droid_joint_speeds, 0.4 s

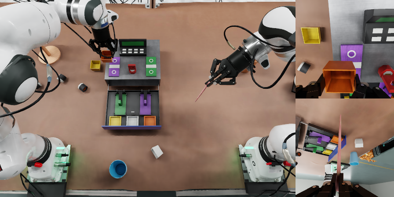R joints -3 -31 21 -152 61 96 52, 237 -220 319, -38 68 -63, -87 -50 -1, 7. L joints -63 21 37 -110 -21 110 -15, 458 237 187, -29 -2 -96, -2 -100 2, 56. Camera -99 22 1033, 36 1 -93, 0 -100 -1

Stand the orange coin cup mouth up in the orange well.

[0.00, 0.00, 0.00, 0.00, 0.00, 0.00, 0.00, 1.00, -0.16, -0.18, -0.07, -0.16, 0.07, 0.04, -0.23, 0.83]
